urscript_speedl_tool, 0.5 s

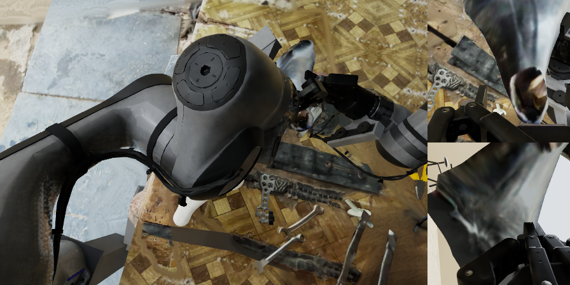R 215 535 278, -89 -36 26, 37 -93 -4, 5. L 157 494 175, 48 86 19, 76 -51 39, 89. Camera 819, 0 97 23, 100 0 0

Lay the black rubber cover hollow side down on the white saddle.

speedl(in_tool([0.002, 0.001, -0.001, -0.01, 0.01, 0.00]), a=5) # right
rq_move(254) # right
speedl(in_tool([-0.002, 0.003, 0.107, 0.03, -0.02, -0.01]), a=5) # left
rq_move(0) # left
